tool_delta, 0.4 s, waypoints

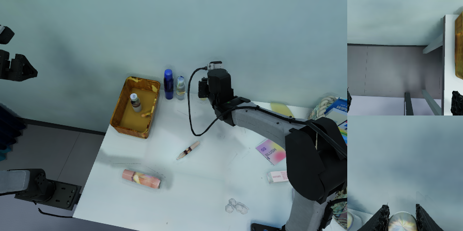R 136 574 493, -7 45 89, 100 1 8, 27. L -439 387 366, 8 87 48, 99 -1 -16, 94. Camera 710, 0 87 50, 100 0 0

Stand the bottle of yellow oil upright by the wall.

R485499508501497498473 L500500500
